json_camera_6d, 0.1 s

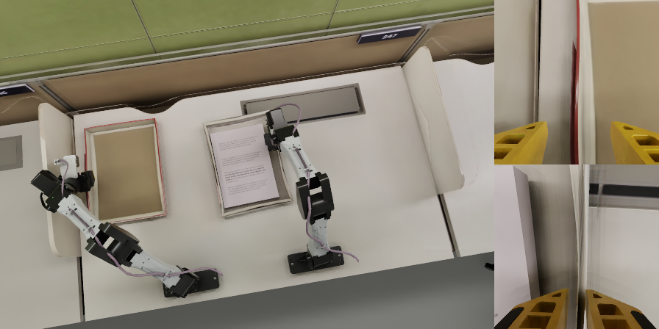R 113 -89 1443, -3 1 100, 98 -21 4, 11. L -606 39 1363, -7 -36 93, 99 -14 2, 46. Camera 1431, 0 -22 -98
{"right": {"position": [0.113, -0.089, 1.443], "rotation": [-0.205, -0.979, 0.004, 0.978, -0.205, 0.036], "gripper": 0.011}, "left": {"position": [-0.606, 0.039, 1.363], "rotation": [-0.126, -0.922, -0.366, 0.990, -0.143, 0.020], "gripper": 0.046}}

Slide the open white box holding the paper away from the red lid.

{"right": {"position": [0.112, -0.087, 1.443], "rotation": [-0.211, -0.977, 0.015, 0.977, -0.210, 0.045], "gripper": 0.000}, "left": {"position": [-0.606, 0.039, 1.363], "rotation": [-0.126, -0.922, -0.366, 0.990, -0.143, 0.020], "gripper": 0.045}}
